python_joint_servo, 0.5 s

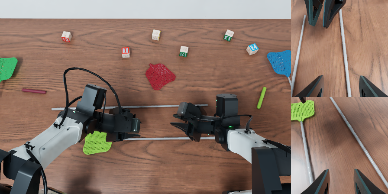R joints 4 89 27 8 -54 -51, 276 -100 83, 30 83 -47, 95 -32 3, 29. L joints -21 87 41 -17 50 65, 238 27 110, 1 -81 -59, -99 7 -11, 40. Camera 3 -16 893, 41 2 -91, 1 -100 -2
right.servo_j([0.065, 1.551, 0.470, 0.136, -0.948, -0.884])
right.gripper.move(0.029)
left.servo_j([-0.368, 1.518, 0.710, -0.300, 0.878, 1.128])
left.gripper.move(0.040)

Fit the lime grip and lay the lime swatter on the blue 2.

right.servo_j([-0.120, 1.458, 0.333, 0.244, -0.835, -0.726])
left.servo_j([-0.595, 1.654, 0.653, 0.099, 0.754, 0.726])
left.gripper.move(0.030)
